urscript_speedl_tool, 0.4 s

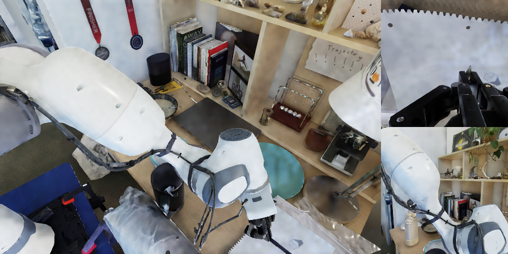R 216 643 188, 34 88 -34, 68 3 74, 10. Camera 744, 0 72 69, 100 0 0

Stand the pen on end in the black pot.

speedl(in_tool([0.041, -0.016, -0.101, 0.01, 0.30, -0.04]), a=5)
rq_move(255)
